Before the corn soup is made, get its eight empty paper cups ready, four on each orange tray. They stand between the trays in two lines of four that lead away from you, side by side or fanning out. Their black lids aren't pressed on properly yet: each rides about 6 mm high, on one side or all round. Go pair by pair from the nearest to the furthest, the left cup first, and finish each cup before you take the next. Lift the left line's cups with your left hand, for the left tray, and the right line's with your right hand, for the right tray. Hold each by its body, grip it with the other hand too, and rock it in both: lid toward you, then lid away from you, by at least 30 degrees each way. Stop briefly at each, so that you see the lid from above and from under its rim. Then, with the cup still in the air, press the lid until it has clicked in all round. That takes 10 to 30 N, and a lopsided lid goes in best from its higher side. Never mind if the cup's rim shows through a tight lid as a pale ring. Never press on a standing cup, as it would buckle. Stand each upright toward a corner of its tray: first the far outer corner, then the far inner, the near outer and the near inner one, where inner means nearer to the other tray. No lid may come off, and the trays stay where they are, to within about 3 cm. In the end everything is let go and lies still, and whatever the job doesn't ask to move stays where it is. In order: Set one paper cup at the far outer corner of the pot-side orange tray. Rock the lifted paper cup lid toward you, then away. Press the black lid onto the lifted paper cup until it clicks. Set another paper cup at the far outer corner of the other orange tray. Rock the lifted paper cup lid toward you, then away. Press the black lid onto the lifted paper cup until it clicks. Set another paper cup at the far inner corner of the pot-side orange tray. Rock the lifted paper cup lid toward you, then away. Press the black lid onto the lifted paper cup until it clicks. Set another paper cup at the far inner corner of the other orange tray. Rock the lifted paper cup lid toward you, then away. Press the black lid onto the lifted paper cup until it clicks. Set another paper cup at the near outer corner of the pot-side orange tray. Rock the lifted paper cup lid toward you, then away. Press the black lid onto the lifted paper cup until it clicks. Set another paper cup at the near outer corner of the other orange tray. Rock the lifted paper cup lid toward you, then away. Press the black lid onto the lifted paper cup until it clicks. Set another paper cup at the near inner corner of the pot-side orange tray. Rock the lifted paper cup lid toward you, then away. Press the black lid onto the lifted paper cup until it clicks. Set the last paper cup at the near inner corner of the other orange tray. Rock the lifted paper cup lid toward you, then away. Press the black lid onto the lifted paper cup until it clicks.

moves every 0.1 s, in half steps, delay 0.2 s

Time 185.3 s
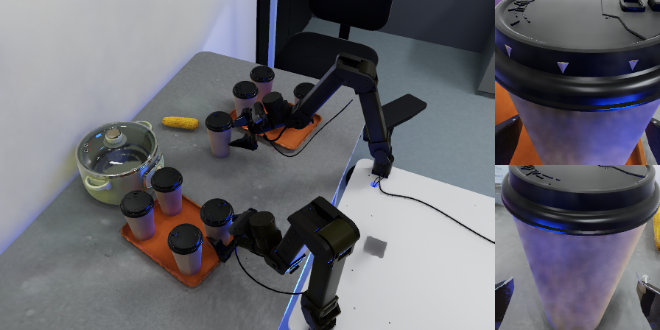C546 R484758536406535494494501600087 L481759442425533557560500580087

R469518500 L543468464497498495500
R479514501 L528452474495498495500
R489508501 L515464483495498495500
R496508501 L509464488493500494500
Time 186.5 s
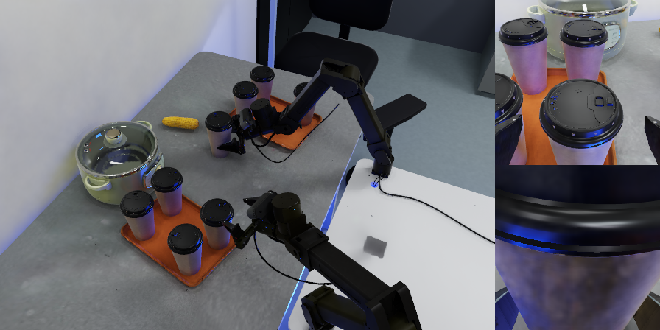C546 R476763536406535495495501600071 L492731434426533559562499579087

R500474500 L514448531498536499500
R507448489500492500490 L514464531496532499500
R510424480499486502490 L514472526498528499500
R512416472499480502490 L512476524499524498500
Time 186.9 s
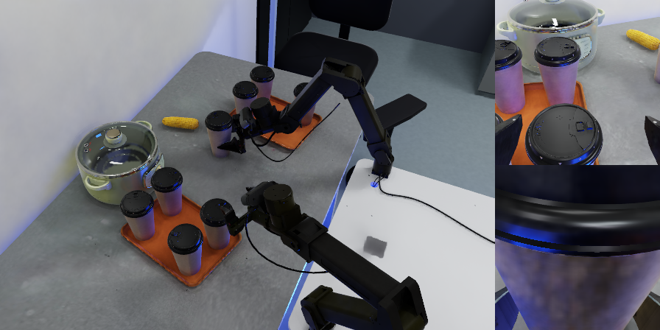C546 R476762536407536495495501600071 L493721438438533571575499566087

R510448480502486501490 L510482515501516498500
R517460469502482501490 L510482517500520500500
R526458459501476498490 L510480524498528499500
R529444446499470502490 L512474530500534500500
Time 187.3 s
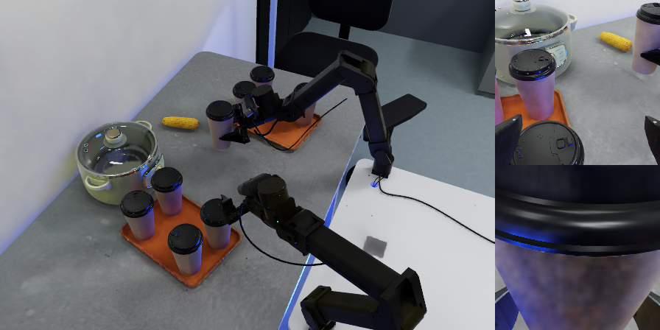C546 R479749531408535486486502599071 L494717442448534578583499556088

R531446440501470502490 L516474531501536498500
R534454437502470501490 L516476531501536498500
R536456435502468501490 L516476531500536500500
R536458435502468501490 L517478529500536500500
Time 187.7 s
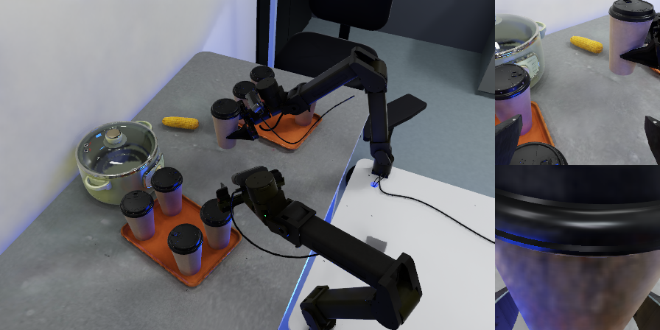C546 R484740521411535470469502595071 L495712448465534587593499538088

R536460435501468502490 L517478529500534500500
R536458435499470502490 L516480531500534500500
R538456436499470502490 L516480531500536500500
R539456434501468502490 L517480529501536498500
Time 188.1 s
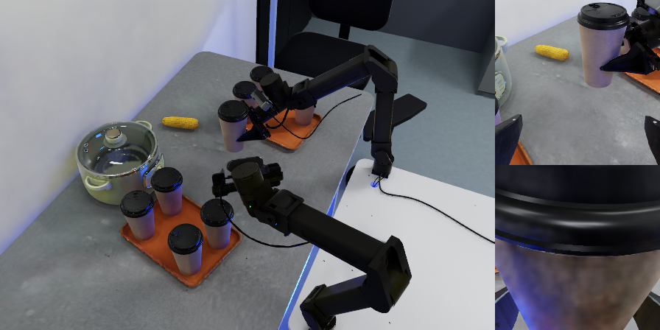C546 R490734512417535456454502589071 L497708453481534592598499521088

R539458434501468502490 L519480530501536498500
R538458436499468502490 L519482530501534498500
R540458436499470502490 L519484530499534498500
R537460442499472502490 L519486528499532498500
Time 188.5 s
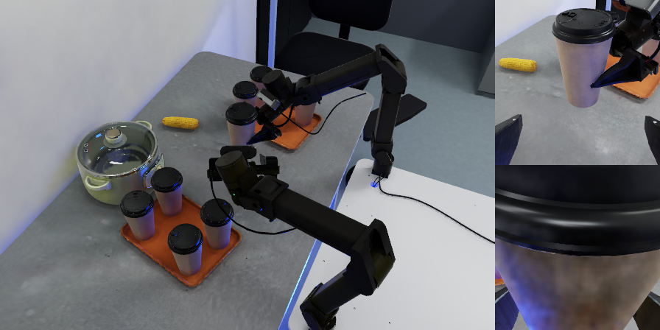C546 R496727500427535442439503579071 L498705459500534594600499500088

R533464449501474502490 L518488524501530498500
R528470458501478502490 L516490519501524498500
R519480474499486502490 L512494509501516498500
R516482478499488502490 L511494507499514498500
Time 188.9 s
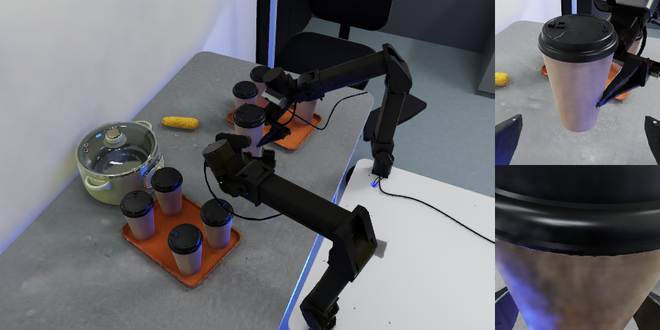C546 R502722491437535431427503568071 L499702465516534592599499483088

R516480479499490504490 L511494507499514498500
R516478478499488504490 L511494507501512496500
R514480481499490504490 L511496507501512496500
R513482483499490502490 L511494507501510496500
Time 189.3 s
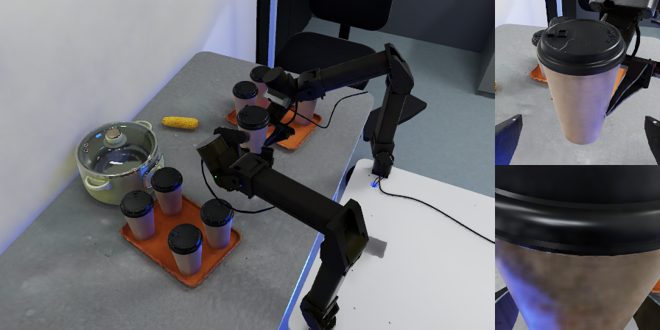C546 R504719486441535427423503563071 L500701466523535591597499475088

R513482483499490502490 L511496507499510498500
R513482483499490504490 L509494505499510498500
R513484483499492504490 L509496505501510496500
R509484488499494504490 L510498503501508496500
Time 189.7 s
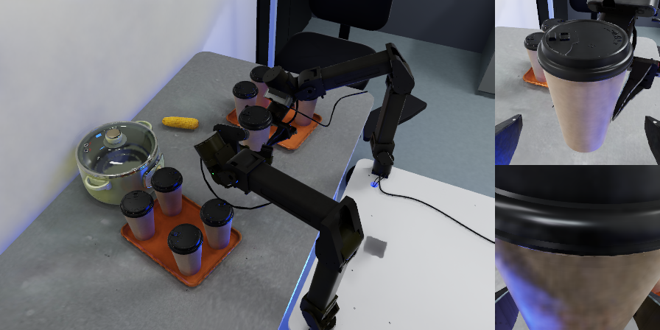C546 R506718484445535424420503560071 L500700468527535590596500471088

R508486494 L506498500501504496500
R505490497 L506496500
R505490497 L506498500
R505490497 L506498500
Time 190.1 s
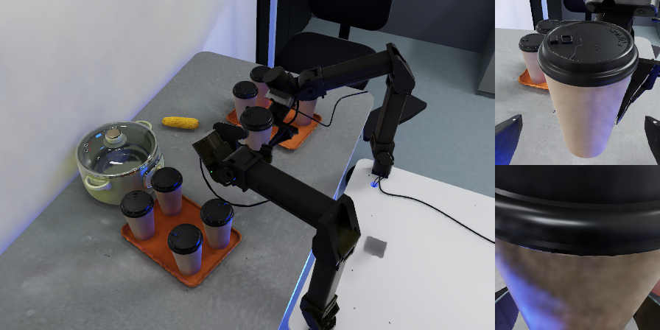C546 R506717483446535424419503559071 L501700468529535589595500469088

R505490497 L504498499
R504492499
R502494499
hold
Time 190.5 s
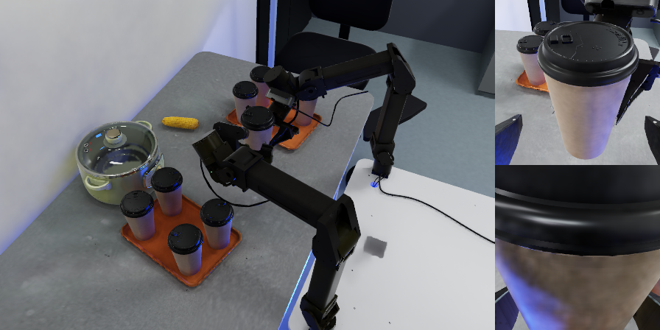C546 R507717483446534423419502558071 L501700468530534589595499468088

hold
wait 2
L512508524
L525516546
L523522560
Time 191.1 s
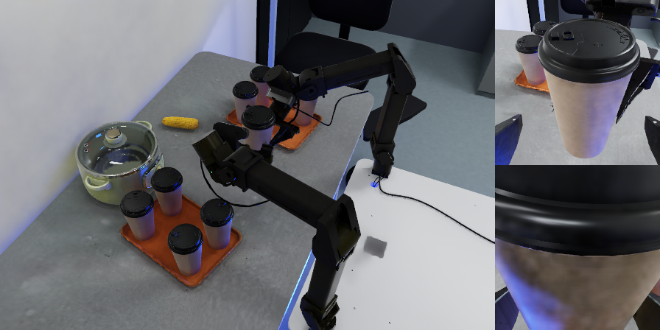C546 R507716482446534423418502558071 L502700469531534589595498468088

L512522555
L503518542
L501514534
L500512531
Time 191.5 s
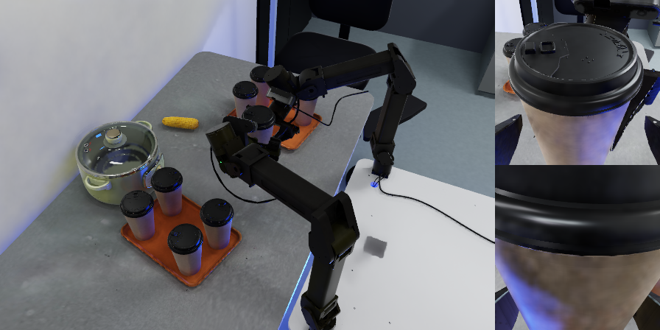C546 R507716482446534423418502558071 L507704478533534588594498466088

L499514527
L499512520
L499508518
L497506512
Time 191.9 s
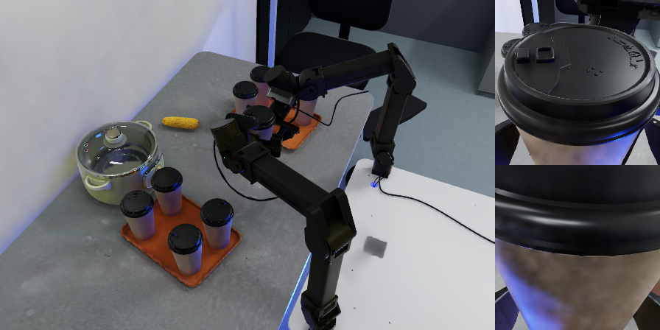C546 R507716482446534423418502558071 L509706483532534588594498467088

L496506507
L495504505499498502460
L493504504499498502460
L498504501500500500460
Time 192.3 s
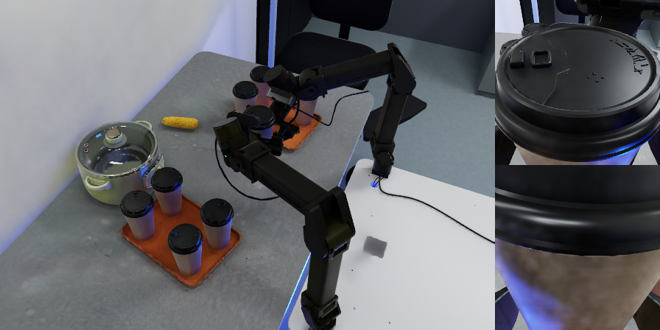C546 R507716482447534422418502557071 L509706485531534589595498468079

L498504501500500500460
L498502501500500500460
R495500503506502510490 L500502500504500509490
R495500503510500517490 L500502500507498519490
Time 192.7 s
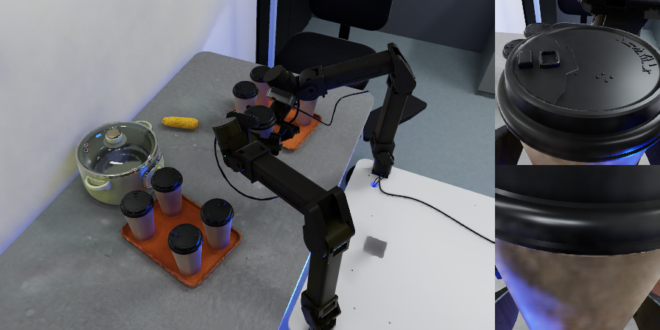C546 R507716482447534423418502557071 L508706485531534589595498468078

R493498504516500531490 L502502499514498531490
R490496506521500539490 L502502499518498540490
R488494505521502543490 L501502498521498543490
R488494505521502543490 L501500498521498545490
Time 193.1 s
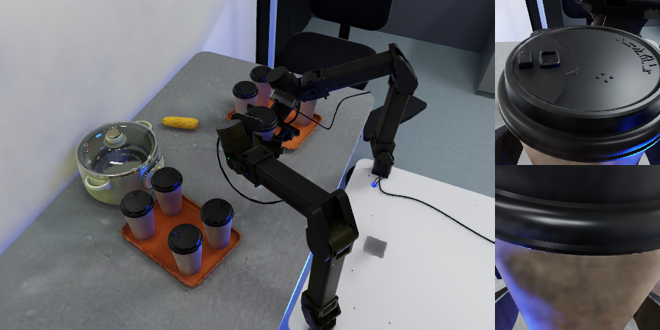C546 R507716483443532425419489557071 L509707485527532591594511468078

R488492505521500543490 L501500498521498543490
R490490506521500543490 L500498500521500543490
R493492504519502538490 L500500500517500538490
R493492502516500531490 L500500500514498531490
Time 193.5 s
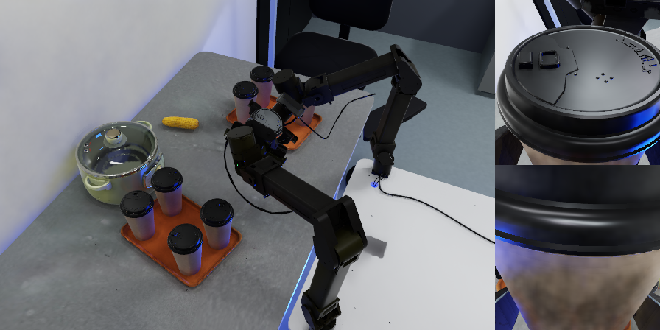C546 R505716484435526428425461554071 L510707484520526595588539471078

R496494499509500519490 L498498499509498519490
R498496499504500509490 L498500499504498509490
hold
hold
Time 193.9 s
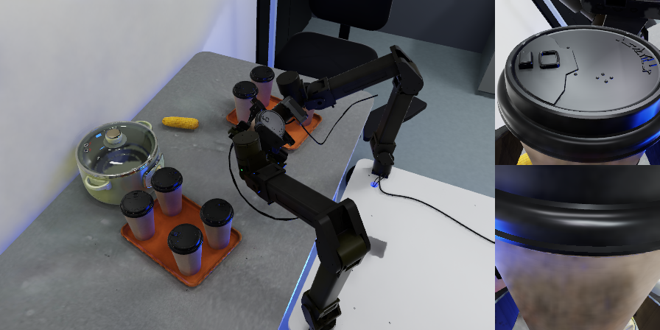C546 R504715484431521431433445550071 L510707484516521596580555474078

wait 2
R503500497495500488490 L496500501493498488490
R505502497488500476490 L496498501486498475490
R507504496481500462490 L495500503481498464490
R508508494479498457490 L493502502479498457490
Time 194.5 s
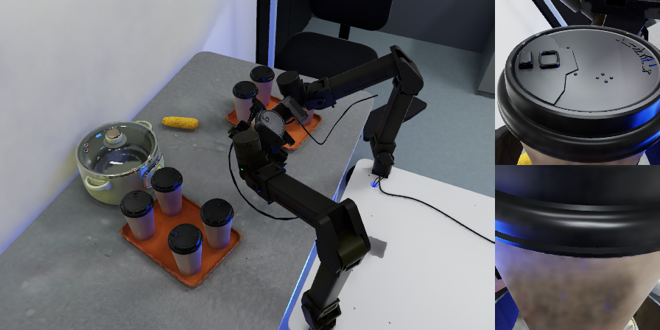C546 R504715484431522431432447551071 L510707484517522596581553474078

R510510494477498454490 L493504502477498454490
R510508492475500454490 L496506501477498454490
R510506492477500456490 L496504501477500454490
R510504492477500456490 L494504500477500454490
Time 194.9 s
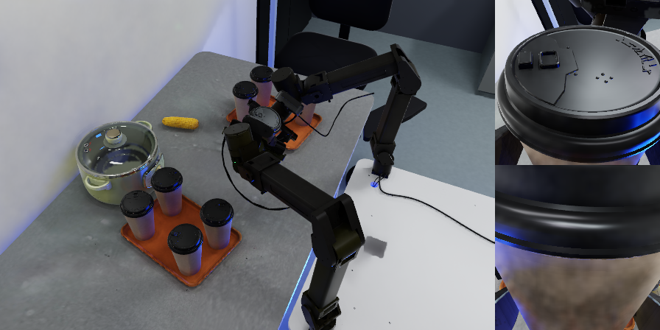C546 R506716483438530427421475556071 L509706485524530593592525469078

R510502494477500456490 L495504503477498454490
R510502494475498456490 L496504501475498454490
R510500494475498456490 L496504501475498456490
R510500494477500456490 L496506501477498456490
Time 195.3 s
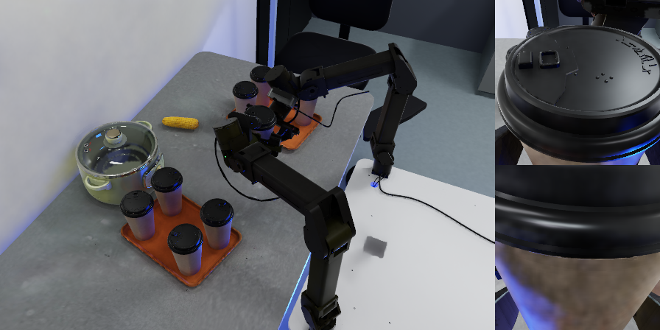C546 R507716483446535424419500558071 L508706485531534589594500467078

R510500494477500454490 L496506501477498456490
R510498494477500454490 L496506501477498454490
R509498496477500456490 L498506501477500456490
R509498496479500457490 L498508501477500456490
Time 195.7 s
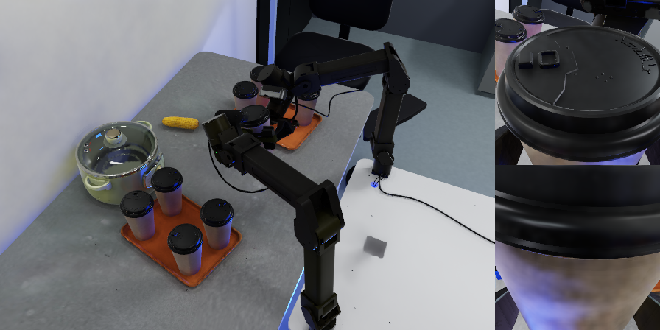C546 R508716482455537418422529556071 L507706486540536584591471470078

R507498498481500464490 L498508499479500463490
R507498498486500469490 L500506500483500471490
R504500499490500483490 L502506499488500482490
R502502501496500491490 L502506499494500492490
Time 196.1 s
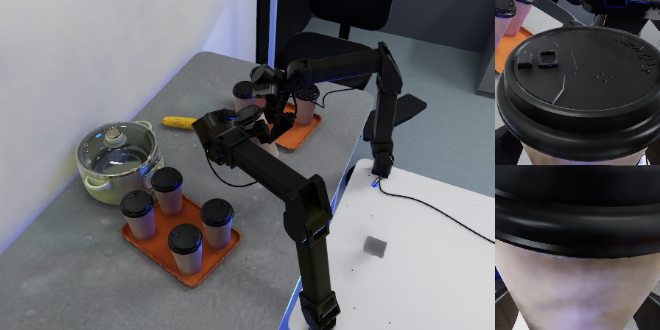C546 R509715481465536414433555550071 L506707486549535580580445475078

L502504501
L500504500
L500504500
L500506500
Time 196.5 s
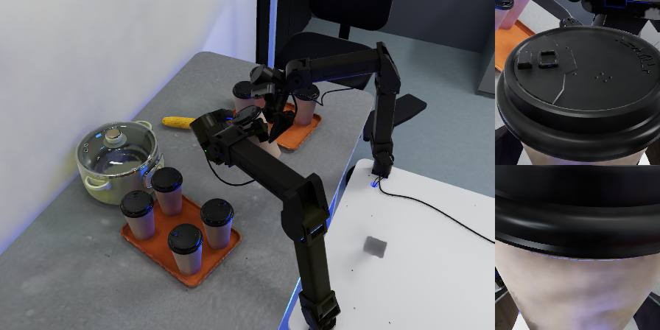C546 R510715481466536413435557549071 L506707486550535579578443476078

L502504501
hold
hold
R498502501507502512490 L502502499505500512490
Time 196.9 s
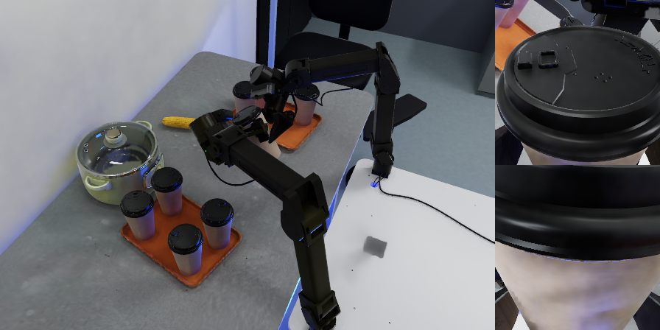C546 R510715481466536413435558549071 L506707486550535579578442476078

R495502503512502526490 L502500499512500524490
R490500506519502538490 L504496499519500536490
R488498507521500543490 L502492499522500541490
R488498507523500546490 L502492501523500544490
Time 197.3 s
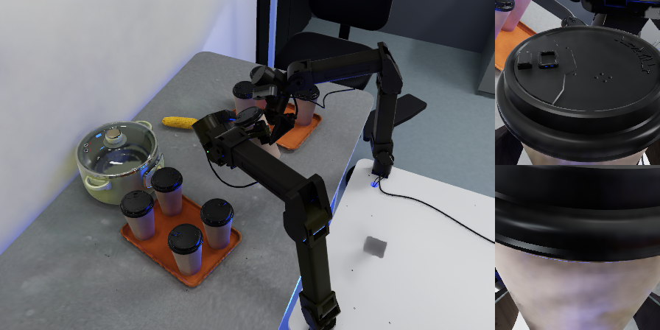C546 R510716481463536414431551551071 L507708486547536580582449474078

R488496507523502546490 L504494499523500544490
R488496505523502546490 L502496499523500544490
R486494506523502546490 L502494499523500544490
R488494507517502536490 L500494500518500534490
